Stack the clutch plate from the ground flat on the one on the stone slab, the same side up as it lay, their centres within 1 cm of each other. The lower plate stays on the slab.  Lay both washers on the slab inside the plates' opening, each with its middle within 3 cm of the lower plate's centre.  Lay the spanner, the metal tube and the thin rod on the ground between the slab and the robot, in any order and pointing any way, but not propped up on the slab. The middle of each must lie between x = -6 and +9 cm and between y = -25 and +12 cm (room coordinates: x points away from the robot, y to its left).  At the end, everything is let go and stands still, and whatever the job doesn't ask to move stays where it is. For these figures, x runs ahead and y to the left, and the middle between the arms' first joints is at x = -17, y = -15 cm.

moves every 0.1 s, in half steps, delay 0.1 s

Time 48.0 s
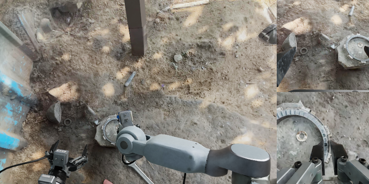C573 R489789301494595531598500520011e575685251 L441746280513561578599500483097e413667140

R502500502500500500512 L500500500500500500460
L500500500500500500466
L500500500500500500477
L500500500500500500488
hold
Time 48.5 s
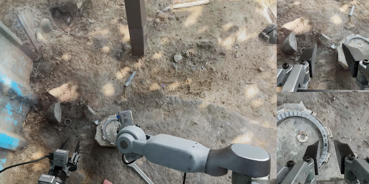C573 R489789301493595531598500520023e575685251 L441746280513561578599500483040e413667140

hold
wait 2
R504480500
R506460499
R520434498
R532420494 Le483496506
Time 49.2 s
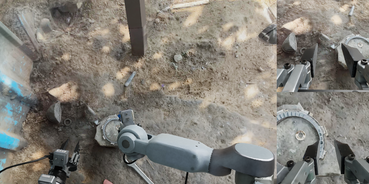C573 R491785301494595530598500519023e579683250 L441746280513561578599500483038e413668140

R565422490510500503500 L510506515e482514520
R589426484519500506500 L522512532500504500500
R613446469521502506500 L536518552500508500500
R616460458523500505500e618446406 L544524565498512500500
R616470456521500506500e607440399 L556530586498516498500
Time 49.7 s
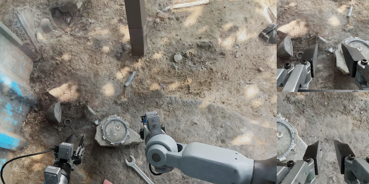C573 R514767299492589544598499518023e603672241 L446749287516562577598500480038e411674148

R612472457519502506500 L562534599500516500500
R601474466519502504500 L567536609500518500500
R587480466515502504500 L573540608498520498500e497568629
R567486470510502503500 L570540613498520500500e498558637
R558488477508500501500 L569542611498520502500
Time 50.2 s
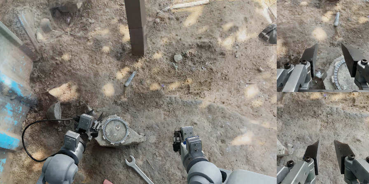C573 R541760293490580560599500516023e623655222 L462757312528562573594498465038e411692175

R526494485 L569542611496520500500
R509500491 L569542611496520500500
R494500497 L565544611498518502500
R496500496 L567550607498518500500
R496500496 L557560594492514503500e530494637
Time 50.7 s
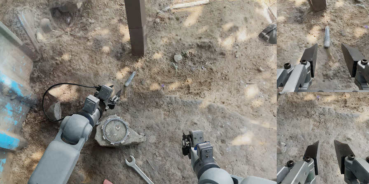C573 R546759291490578562599500516023e626649218 L480768340541564565586497449038e417700208

R498500496 L542568584489510507500e534484631
R498502498 L532568565489506509500
L526566549487502510500
L514558531489500507500
L507546523493500505500
